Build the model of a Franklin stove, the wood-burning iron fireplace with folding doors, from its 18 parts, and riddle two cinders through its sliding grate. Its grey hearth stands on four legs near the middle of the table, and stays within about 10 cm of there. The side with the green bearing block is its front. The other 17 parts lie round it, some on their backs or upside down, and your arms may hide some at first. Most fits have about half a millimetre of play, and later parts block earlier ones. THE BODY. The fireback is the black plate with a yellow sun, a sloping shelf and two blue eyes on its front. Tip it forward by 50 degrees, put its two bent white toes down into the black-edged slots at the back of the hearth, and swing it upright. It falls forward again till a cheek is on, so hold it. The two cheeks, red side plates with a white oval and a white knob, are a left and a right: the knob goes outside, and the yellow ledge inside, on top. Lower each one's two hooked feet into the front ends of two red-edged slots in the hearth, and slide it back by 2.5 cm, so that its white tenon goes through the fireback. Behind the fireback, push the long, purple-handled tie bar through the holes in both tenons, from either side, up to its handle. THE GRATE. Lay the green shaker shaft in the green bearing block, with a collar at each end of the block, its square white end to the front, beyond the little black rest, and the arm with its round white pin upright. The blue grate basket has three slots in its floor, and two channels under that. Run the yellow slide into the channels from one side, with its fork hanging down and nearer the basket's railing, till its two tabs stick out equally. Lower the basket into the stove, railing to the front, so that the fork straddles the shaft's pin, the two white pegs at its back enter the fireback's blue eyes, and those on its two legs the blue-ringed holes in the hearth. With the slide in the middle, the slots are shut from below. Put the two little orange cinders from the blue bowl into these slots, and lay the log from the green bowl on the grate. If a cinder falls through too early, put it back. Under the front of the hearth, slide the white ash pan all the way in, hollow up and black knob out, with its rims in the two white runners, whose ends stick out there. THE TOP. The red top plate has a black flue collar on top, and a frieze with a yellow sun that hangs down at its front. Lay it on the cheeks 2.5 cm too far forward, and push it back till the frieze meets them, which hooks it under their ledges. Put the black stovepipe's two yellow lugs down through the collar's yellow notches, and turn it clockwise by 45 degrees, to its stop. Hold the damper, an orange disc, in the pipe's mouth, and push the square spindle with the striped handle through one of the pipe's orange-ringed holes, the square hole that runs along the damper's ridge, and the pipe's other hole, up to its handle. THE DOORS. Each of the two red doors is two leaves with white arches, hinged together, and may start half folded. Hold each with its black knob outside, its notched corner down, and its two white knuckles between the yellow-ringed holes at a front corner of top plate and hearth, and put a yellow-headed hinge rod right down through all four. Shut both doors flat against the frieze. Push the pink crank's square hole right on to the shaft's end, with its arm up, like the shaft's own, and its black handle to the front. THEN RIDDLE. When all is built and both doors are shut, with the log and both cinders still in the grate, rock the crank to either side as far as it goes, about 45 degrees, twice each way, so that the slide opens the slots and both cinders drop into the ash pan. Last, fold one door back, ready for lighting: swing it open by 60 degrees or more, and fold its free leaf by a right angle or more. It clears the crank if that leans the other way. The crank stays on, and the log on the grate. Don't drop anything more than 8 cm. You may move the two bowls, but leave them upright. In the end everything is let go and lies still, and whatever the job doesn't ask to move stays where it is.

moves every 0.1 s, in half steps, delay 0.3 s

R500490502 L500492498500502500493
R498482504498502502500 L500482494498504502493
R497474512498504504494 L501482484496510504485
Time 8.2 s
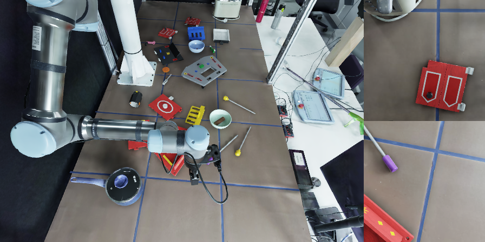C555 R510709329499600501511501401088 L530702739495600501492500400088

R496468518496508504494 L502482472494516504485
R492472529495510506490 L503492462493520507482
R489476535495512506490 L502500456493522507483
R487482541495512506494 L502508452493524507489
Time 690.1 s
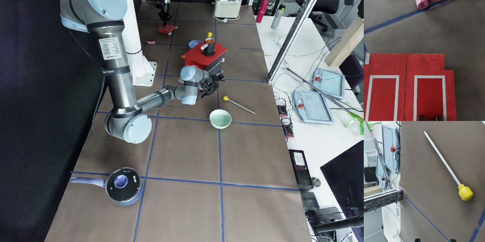C555 R562712476570558542437578495039 L461739686492596475412505547017

L502494504
L500496504
L500496504
L500498504
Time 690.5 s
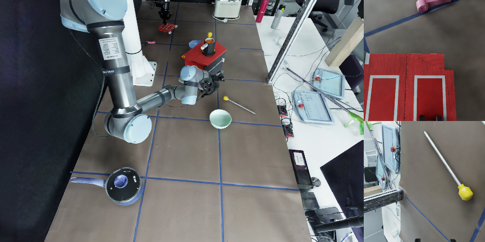C555 R562712476570558542437578495039 L461737686492596475412505547017

hold
hold
hold
hold
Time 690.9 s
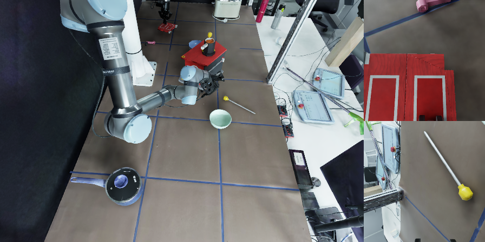C555 R562712476570558542437578495039 L461736687492597475412505547017

hold
L500492496498504498490
L501484492496508494490
L504478480493512493490
L506476469493514491490
L507476461493514489490
L509478459493514489490
L508482455493514489490
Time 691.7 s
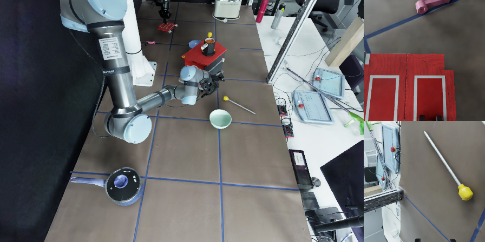C555 R562712476570558542437578495039 L461735686493596474413507549017

L510486453495514488490
L510490453495512488490
L510492451495512488490
L510492451495512490490
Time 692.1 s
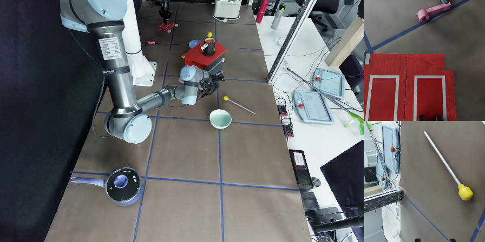C555 R562712476570558542437578495039 L462732682496596472417512554017

L510492449495512490490
L510494447495512490490
L510494447495512490490
L512496447497512490490
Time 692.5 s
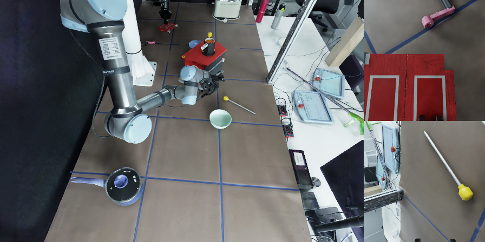C555 R562712476570558542437578495039 L464731677499596470420517558017

L512496447497510488490
L512496447497510488490
L512498447497510488490
L512498447495510490490
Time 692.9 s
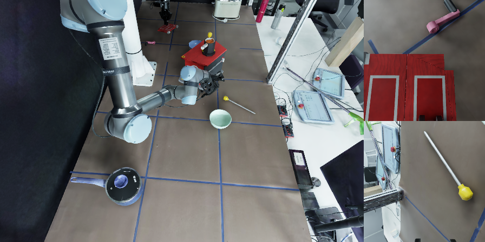C555 R562712476570558542437578495039 L465730671501595469424521561017

L512498445495510490490
L512498445495510490490
L512498447497510490490
L512498447497510488490
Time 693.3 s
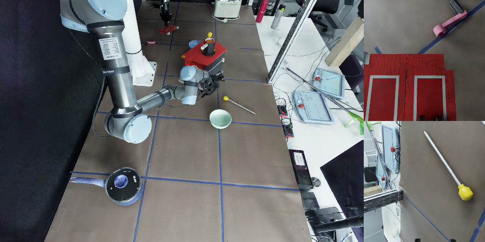C555 R562712476570558542437578495039 L466730665505595468427525564017

L512498447497510488490
L512498447497510488490
L512498447497510488490
L512498447497510490490
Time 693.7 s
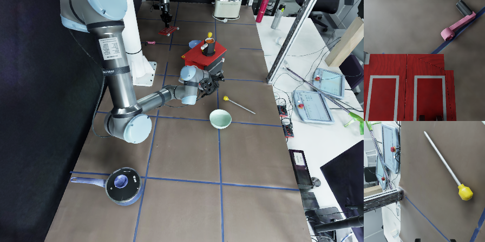C555 R562712476570558542437578495039 L468730659507594467431529567017

L512498447497510490490
L512498445497510490490
L514498447497510488490
L514496447499510488490
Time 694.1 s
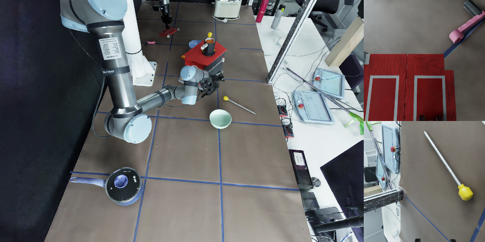C555 R562712476570558542437578495039 L470730654510593466436533569017

L514496447499510488490
L514496447499510488490
L514496447499510488490
L514498447499510488490
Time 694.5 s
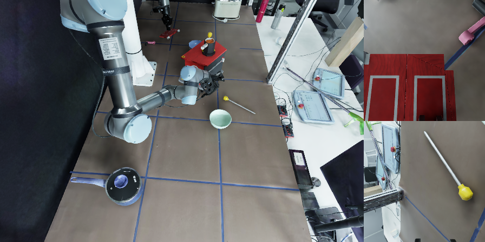C555 R562712476570558542437578495039 L471729648513593465440536572017

L512498447499510488490
L512498447499510488490
L512496447497510488490
L512496447499510488490
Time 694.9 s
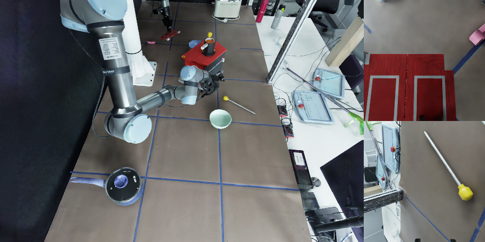C555 R562712476570558542437578495039 L473729642516592464445539574017

L514496447499510488490
L514496447499510486490
L514496447499510486490
L514496447499512486490
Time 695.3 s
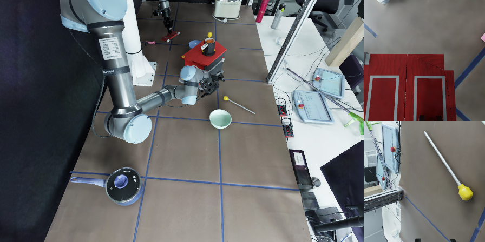C555 R562712476570558542437578495039 L475729636519591463450542576017

L514496447499512486490
L514496447499512486490
L512496447499510488490
L512494447499510486490
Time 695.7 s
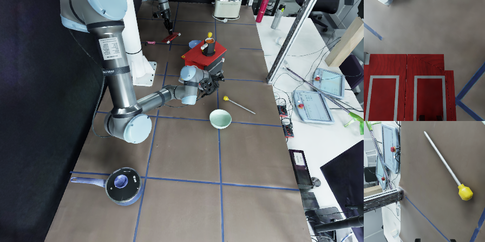C555 R562712476570558542437578495039 L476728631522590462455544578017

L512494447501510486490
L512494447501510486490
L514494447501510486490
L514494447501510486490
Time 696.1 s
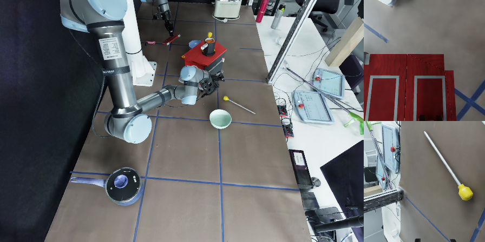C555 R562712476570558542437578495039 L478728625526588461462546580017

L514494449501510486490
L512492449501512486490
L512492449501512486490
L512492447501512486490
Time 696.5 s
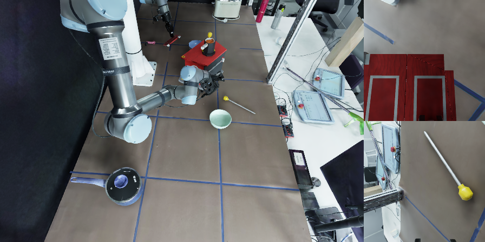C555 R562712476570558542437578495039 L480727619530587461468548582017

L514492447501512484490
L514492447501512484490
L514492447501512484490
L512492449501512484490
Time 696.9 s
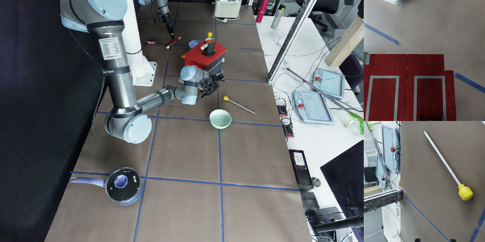C555 R562712476570558542437578495039 L482727614533585460475549584017

L512492449501512484490
L512492449501512484490
L512494449501512484490
L512494449503512484490
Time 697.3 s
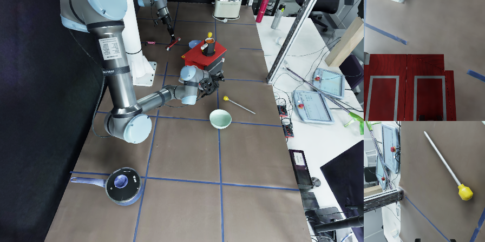C555 R562712476570558542437578495039 L484726608537583458483550585017

L512494451503510484490
L512494451503512484490
L512492451503512484490
L512492449503512484490
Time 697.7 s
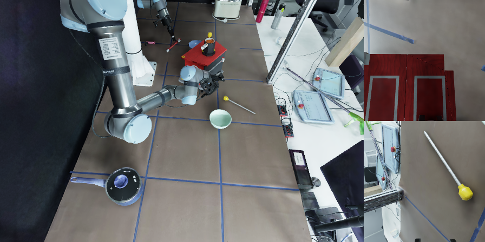C555 R562712476570558542437578495039 L485725602540581457490550586017

L512492449503512484490
L510492449503512484490
L510492449503512484490
L510492449501512482490
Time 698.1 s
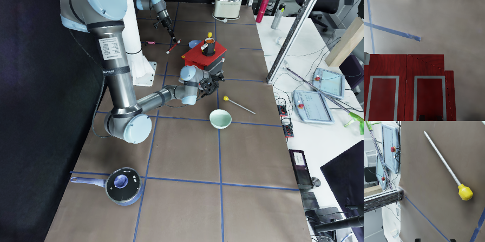C555 R562712476570558542437578495039 L487724596544579456498550587017

L510492449501512482490
L510492449501512482490
L510490449501514482490
L510490449500514480490
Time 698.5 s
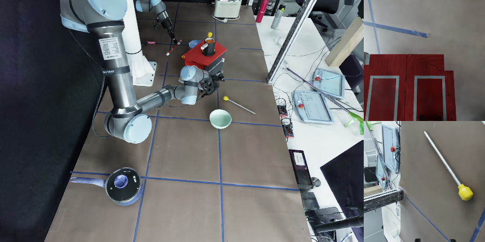C555 R562712476570558542437578495039 L488723591547576455506549587017

L510490449502514480490
L510490449502514480490
L510488449500512480490
L510488449500512480490
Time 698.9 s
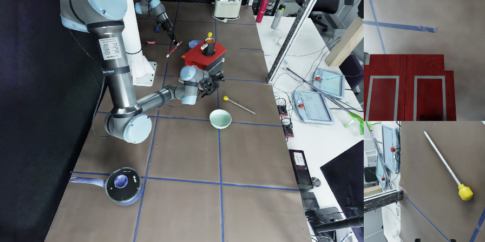C555 R562712476570558542437578495039 L490722586550573453513547587017

L510488449500512480490
L510488449500514480490
L510488449500514478490
L508488449500514478490
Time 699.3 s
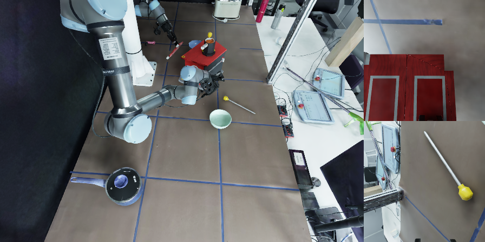C555 R562712476570558542437578495039 L491720579553568450523545586017

L508490449500514478490
L508490449500512478490
L508490449500512476490
L510488449500512476490
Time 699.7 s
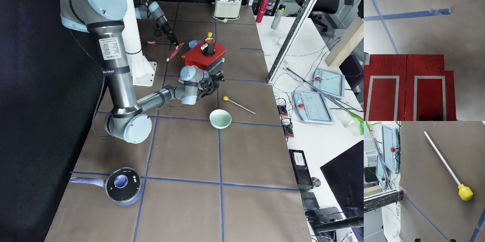C555 R562712476570558542437578495039 L493719574556564447532542585017

L510488449500512476490
L510488449500512474490
L510490449500512474490
L510490449500512474490
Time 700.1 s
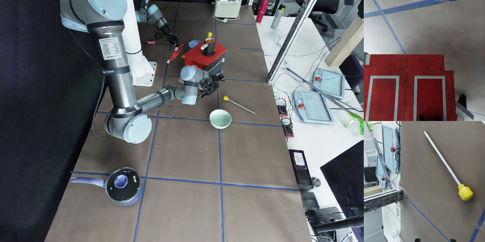C555 R562712476570558542437578495039 L494718569559559445539539583017

L510490449500512474490
L512490449502510474490
L512490449502510472490
L514490451502508472490
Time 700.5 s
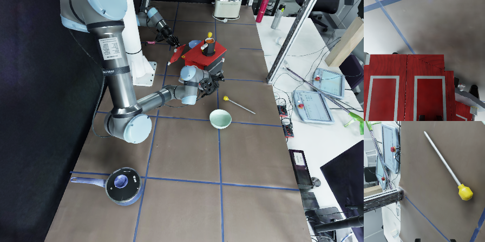C555 R562712476570558542437578495039 L496716562563552442548533581017

L514490451502508472490
L516492453502506472490
L518492452504504472490
L520492452504504472490
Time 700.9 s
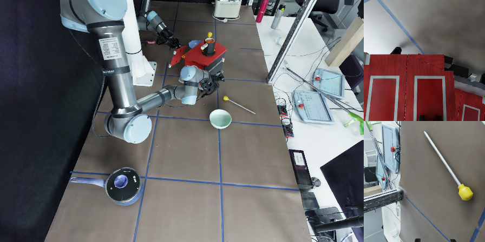C555 R562712476570558542437578495039 L497715556566545439555526579017

L520492454504504472490
L524494454506502473490
L526496456506500473490
L527496458506500475490
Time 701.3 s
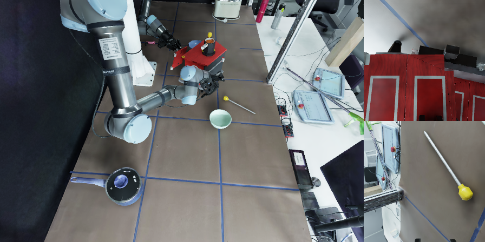C555 R562712476570558542437578495039 L499715551569538438560518578017

L527496462506500477490
L521496468504500482490
L522498472505498484490
L522498474505498486490
